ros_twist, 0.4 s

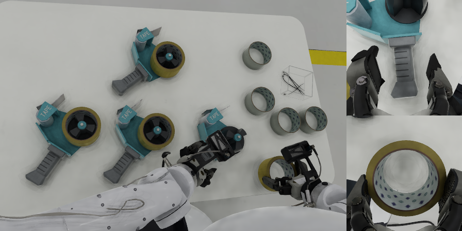R 194 -298 68, 43 12 -89, 25 -97 0, 100. L 243 -86 57, 37 -63 -68, -85 -52 2, 64. Camera 161 205 848, 24 -25 -94, -6 -97 24

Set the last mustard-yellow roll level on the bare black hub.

right_twist: {linear: {x: 0.132, y: 0.153, z: 0.129}, angular: {x: -0.01, y: 0.00, z: 0.90}}
right_gripper: {position: 0.060}
left_twist: {linear: {x: 0.116, y: 0.098, z: 0.103}, angular: {x: 0.09, y: 0.85, z: 0.68}}
left_gripper: {position: 0.000}
